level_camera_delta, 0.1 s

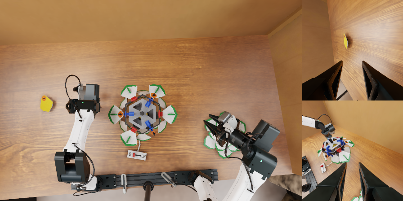R 231 780 23, -66 49 58, 70 11 71, 27. L -377 1013 98, -76 65 9, 65 76 6, 45. Camera 1115, 1 99 12, 100 -1 0

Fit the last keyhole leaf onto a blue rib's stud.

R500500500500500500499 L448505526498483524501
